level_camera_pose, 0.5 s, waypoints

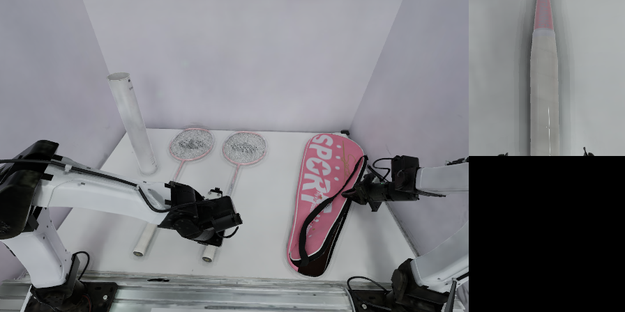R 385 596 489, -53 69 49, -50 -72 48, 2. L -59 582 341, 13 89 44, 97 -1 -25, 50. Camera 658, 1 66 75, 100 -1 0
R596649372447569549450428548002 L485645335513589544597499475050

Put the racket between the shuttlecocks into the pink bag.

R596649372447569549450428548000 L488650336516587547597495476050
